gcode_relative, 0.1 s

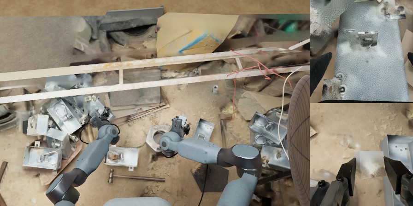R 540 -227 151, 54 -36 -77, -36 -92 18, 39. L 642 271 81, 65 32 -69, 65 -71 28, 100. Camera 79 -25 1546, 39 -3 -92, -2 -100 2

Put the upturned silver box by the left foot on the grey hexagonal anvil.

T1 G91 G1 X-7.8 Y14.8 Z2.0 A0.4 B0.8 C3.0 S17.4
T2 G91 G1 X3.2 Y1.1 Z-3.3 A0.0 B0.0 C0.0 S101.2
